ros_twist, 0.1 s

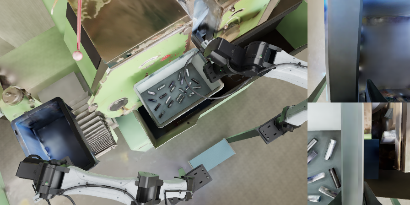R 330 -40 537, 45 15 -88, 4 -99 -15, 12. L 266 586 523, 5 31 -95, 100 2 6, 15. Camera 126 230 1274, 27 -5 -96, -52 -85 -10

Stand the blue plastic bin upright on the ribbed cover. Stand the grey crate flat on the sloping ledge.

right_twist: {linear: {x: 0.001, y: 0.001, z: -0.003}, angular: {x: -0.04, y: -0.01, z: 0.04}}
right_gripper: {position: 0.000}
left_twist: {linear: {x: -0.002, y: -0.002, z: -0.005}, angular: {x: -0.03, y: 0.00, z: 0.01}}
left_gripper: {position: 0.000}
